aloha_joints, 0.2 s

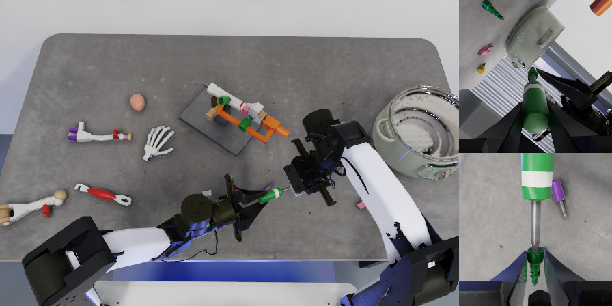R joints 18 94 83 -73 -10 -96, 293 -182 144, -1 18 -98, 92 40 6, 14. L joints -54 99 36 54 12 -127, 252 -90 153, 40 -90 -17, 66 16 74, 22. Camera -1 4 928, 43 -2 -90, 0 -100 2
[-0.938, 1.724, 0.633, 0.947, 0.213, -2.220, 0.25, 0.321, 1.643, 1.447, -1.278, -0.169, -1.669, 0.16]

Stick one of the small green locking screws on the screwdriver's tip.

[-0.939, 1.730, 0.642, 0.943, 0.212, -2.221, 0.00, 0.320, 1.643, 1.446, -1.276, -0.170, -1.670, 0.00]
